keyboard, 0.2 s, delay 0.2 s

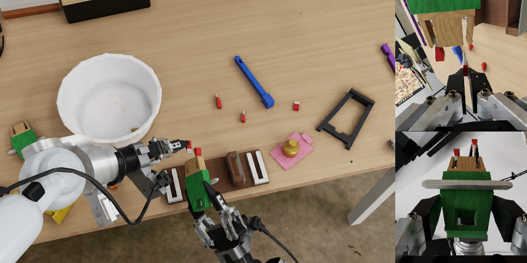R 0 864 313, -51 -42 75, -65 76 -1, 52. L -26 861 406, 67 57 48, -64 76 -1, 7. Camera 1010, 0 89 45, 100 0 0

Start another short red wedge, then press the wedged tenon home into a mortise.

R> f1 x40 L> f1 s8 i1 x7
